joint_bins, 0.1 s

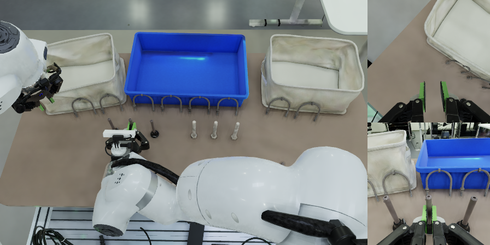R joints 69 33 1 -103 -91 117 134, 429 189 61, 96 1 -30, 1 -100 0, 8. L joints -43 -36 31 -144 40 117 -78, 438 411 190, 26 26 -93, 71 -70 0, 27. Camera -1 0 853, 49 3 -87, 2 -100 -2

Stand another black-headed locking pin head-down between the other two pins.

128 129 128 128 128 128 129 0 128 128 128 128 128 128 128 78
